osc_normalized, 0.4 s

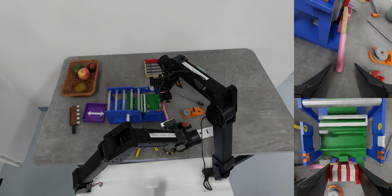R 368 -83 143, 2 24 -97, 100 -5 1, 48. L 236 -121 52, 78 1 -63, 23 -93 27, 37. Camera -134 23 865, 57 -4 -82, -8 -100 -1

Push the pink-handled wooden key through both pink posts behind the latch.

[0.000, 0.000, 0.000, 0.000, 0.000, 0.000, 0.94, -0.044, -0.058, -0.058, 0.228, -0.163, 0.033, 0.15]
